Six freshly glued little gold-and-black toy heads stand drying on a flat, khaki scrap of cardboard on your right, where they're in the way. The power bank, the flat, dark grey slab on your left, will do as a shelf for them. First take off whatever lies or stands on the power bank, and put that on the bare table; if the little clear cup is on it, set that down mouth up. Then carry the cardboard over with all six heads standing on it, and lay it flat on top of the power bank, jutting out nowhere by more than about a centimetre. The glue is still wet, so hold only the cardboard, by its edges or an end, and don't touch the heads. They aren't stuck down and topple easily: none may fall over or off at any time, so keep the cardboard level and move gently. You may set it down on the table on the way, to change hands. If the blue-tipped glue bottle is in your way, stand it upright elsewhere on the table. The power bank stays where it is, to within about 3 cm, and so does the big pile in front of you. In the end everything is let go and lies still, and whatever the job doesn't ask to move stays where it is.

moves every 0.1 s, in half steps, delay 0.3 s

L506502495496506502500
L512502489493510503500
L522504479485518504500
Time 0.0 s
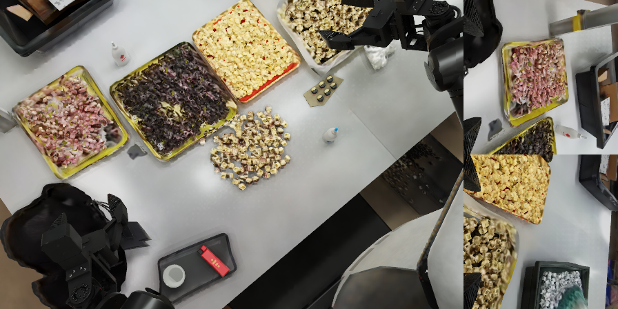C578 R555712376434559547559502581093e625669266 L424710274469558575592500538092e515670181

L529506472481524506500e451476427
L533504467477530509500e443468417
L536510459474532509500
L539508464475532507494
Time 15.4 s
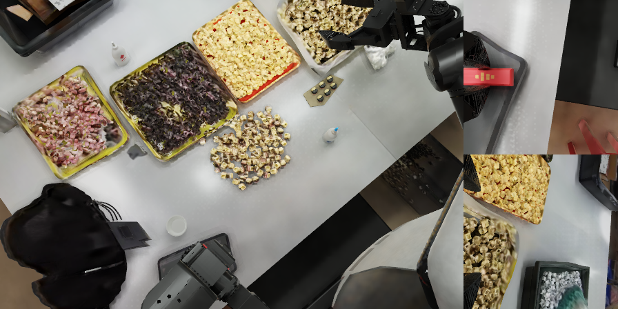C578 R555712376434559547559502581093e625669266 L490734240500600499430500429021e465640165

L488472535
L487474537
L491484523
L496494509
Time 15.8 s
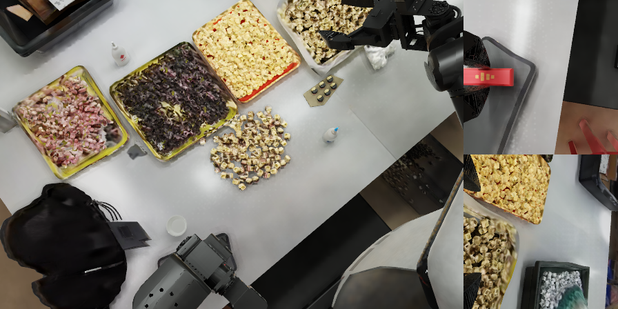C578 R555712376434559547559502581093e625669266 L488730243501600498430499429021e464640167

hold
hold
R499502494501496496500 L501500516500502500490
R501502488500492493500 L504500529500504500490
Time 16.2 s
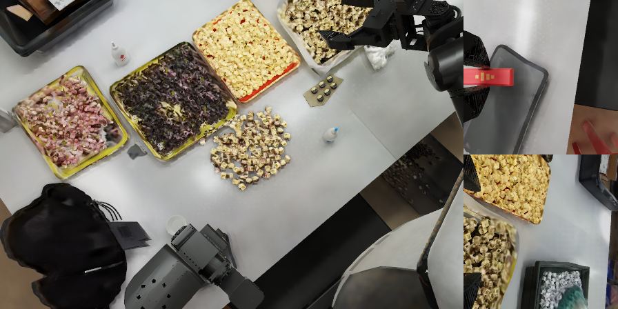C578 R555712376434559547559502581093e625669266 L487727247500600499430500429021e464641170

R500504478499484487500e551486528 L511502554501508498490
R501508474500480483500e563480539 L514504568500512500490
R501506481500484486500 L509502550502508501490
R498508474500482486494 L511504551503510499490
R499510466500476478494 L511508561500512500490
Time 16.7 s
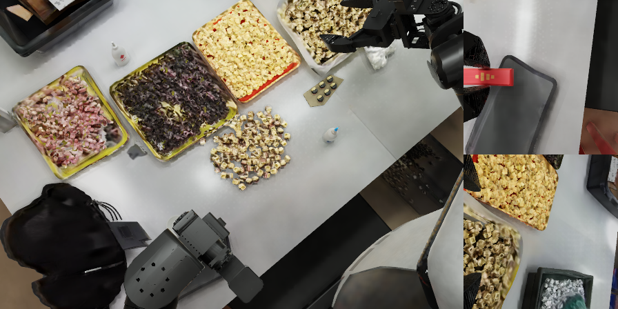C578 R555712374435563542553498585093e630668270 L488727254500600499426499432021e465645176

R500506476500484486495 L509502547500508500490
R497504476500482486495 L505518528
R500508468500476478500 L502536521499504502490
R498506467501472477500 L505546513e506506523
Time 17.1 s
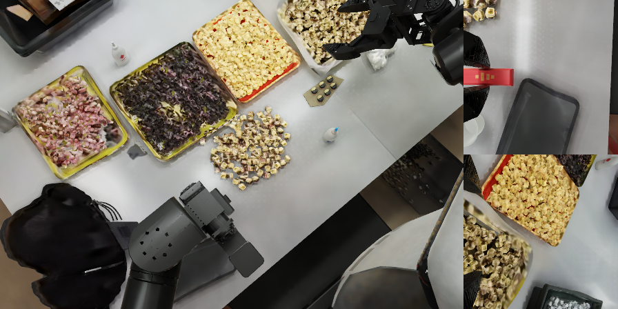C578 R555713369438571533540493591089e638664276 L490728265500600500422500438021e467650187

R495506465501470477500 L505546503e505504513
R498508464501470477495 L501536496
R497508466501472477495 L504524498
R498510467500472476493 L503512499498500499526
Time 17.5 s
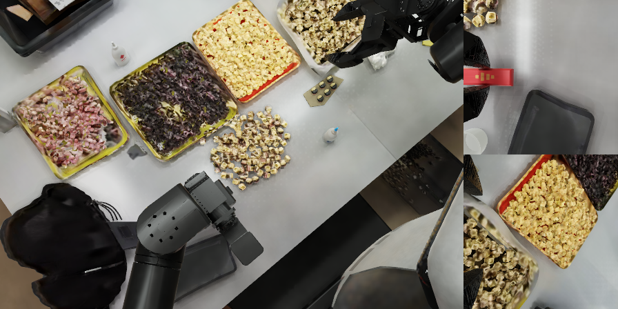C578 R555715362444579523523488597085e643660283 L490735269500600500421500439021e468651192

R495508468500470476495 L504504498498500499526
R499510470503472475495 L503486499500500500521
R499514470501472477500 L502470501500500500508
R497516469501470477495 L499462502
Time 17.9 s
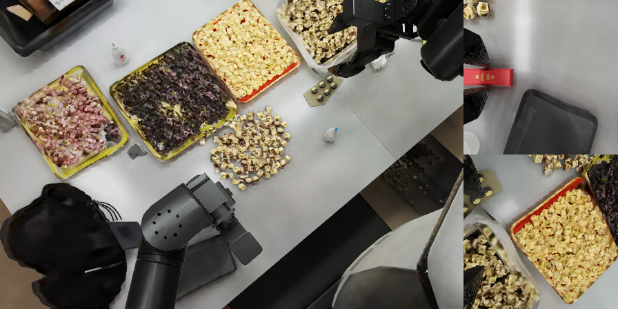C578 R556717355455588512500486599080e646655294 L490739269500600499421499439031e469652193

R498518474501472477500 L496460502503500499500
R498520474500472476495 L496462502507502493500
R500520476501472474500 L496466502510504490500
R499520480501472477495 L493462500513506485509
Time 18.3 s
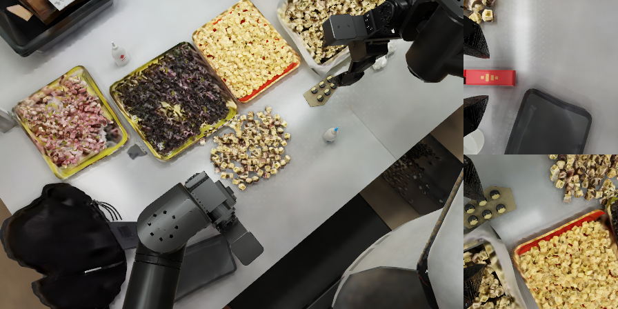C578 R556720349469595505478487597075e644650304 L491734268501600499421500439045e468651192

R498518482501476481500 L496458499512508482509
R501514488500484486500 L488466496509506487507
R500512490501486488500 L493472500510504490507
R498512492502486489500 L496476499508504491505
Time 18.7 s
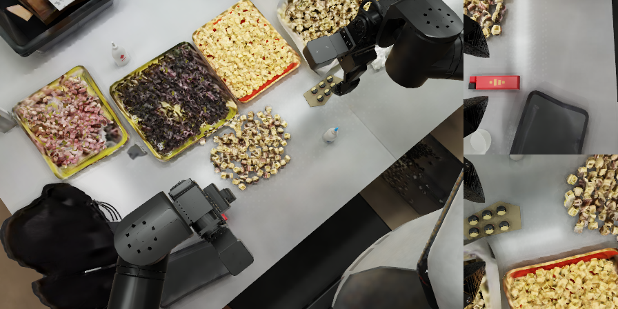C578 R556725344485599501458493590070e639647311 L491726268511599506419513443049e464647188

R498510492501488491500 L497480498506504492500
R497508493500492493500 L497482498505504493500
R498506496500494493500 L494486501505502493500
R497506493499492494500 L494486501505502493500
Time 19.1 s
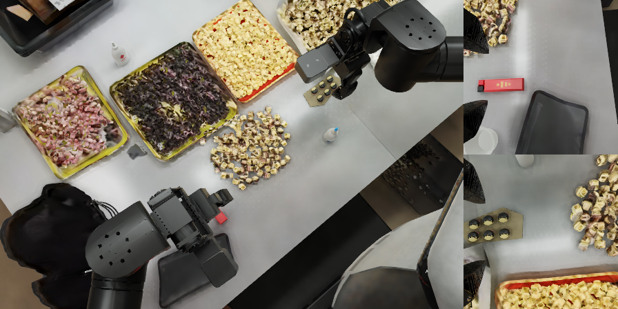C578 R556727342493600500449496586068e635646314 L490721268520597511419523447057e461642185

R499506494499492494500 L496486499505502496500
R501506496502492494500 L496486499505502496500
R497504498502496497500 L498492499
R497502498
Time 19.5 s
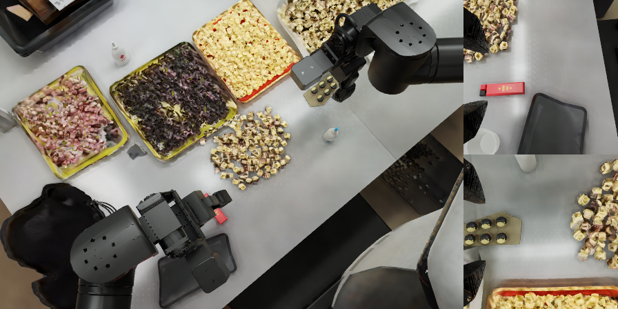C578 R556729340498600500444499583068e632646315 L490718268525596514419529449057e460641183

hold
hold
hold
hold
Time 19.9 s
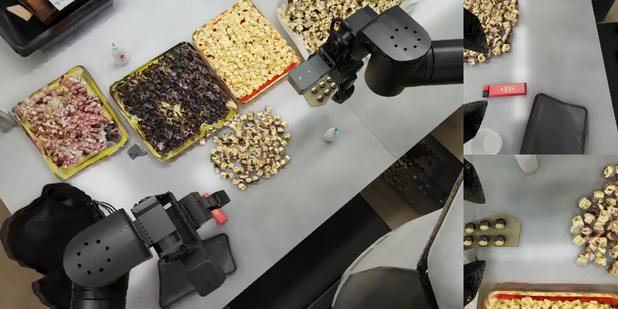C578 R556729340500600501442500582068e631646315 L489716268526595516419531450057e459640182

hold
R499504497
R497510493
R497510493
R501512491
R501514491
R501514491
R502514494
R502516497
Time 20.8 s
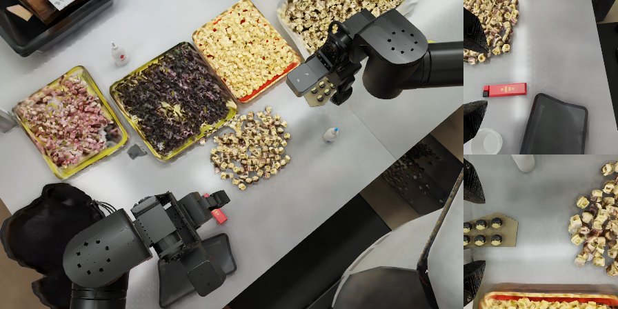C578 R555731339500600501442499582068e630647315 L489716268526595516419531450057e459640182

R502514497
R501514496
R501516496
R501516496
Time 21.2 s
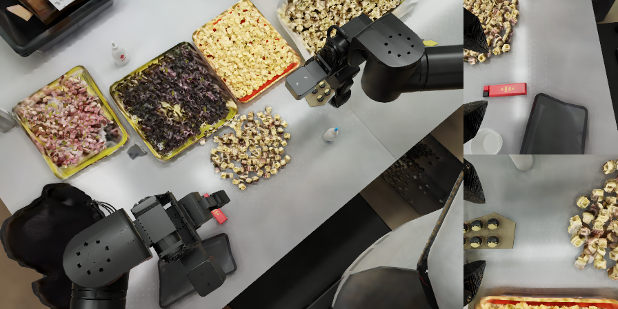C578 R555733339500600501442499582068e630648314 L489716268526595516419531450057e459640182

R502516497
R502516497
R502514497
R501514496
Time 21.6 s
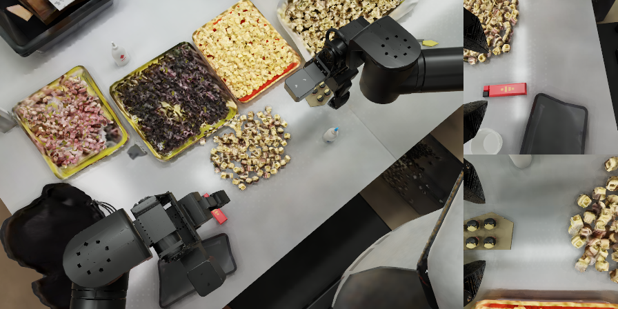C578 R555736339500600501442499582068e629649313 L489716268526595516419531450057e459640182

R499514497
R501514496
R502514497
R502514497
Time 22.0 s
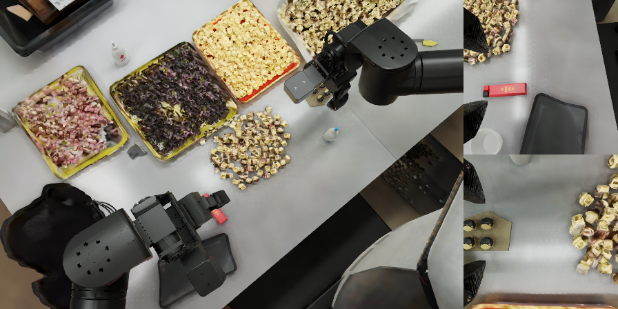C578 R555738339500600501442499582068e629650313 L489716268526595516419531450057e459640182

R501512498
R499510497
R499510497
R501510496
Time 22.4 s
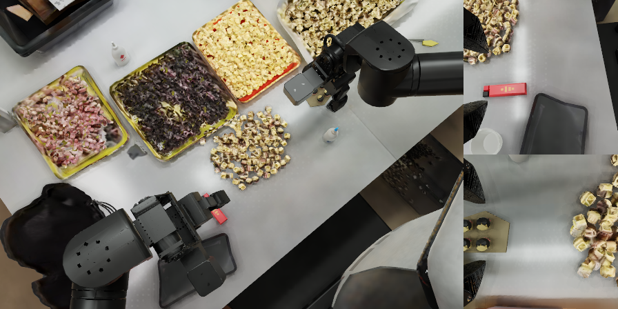C578 R555741339500600501442499582068e629651312 L489716268526595516419531450057e459640182

R502510497
R501510498
R501510498
R500500500
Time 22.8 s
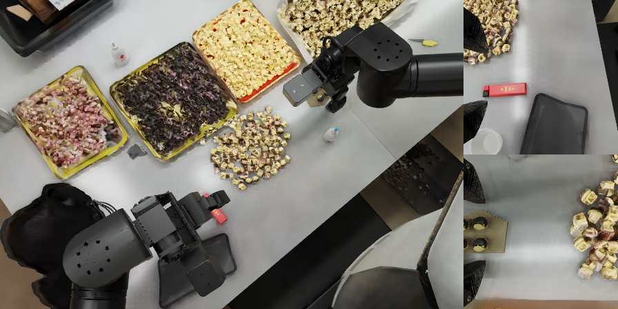C578 R555743338500600501442499582068e628651312 L489716268526595516419531450057e459640182

R500500500500500500495
R500498500500500500495
R500498500
R500496500
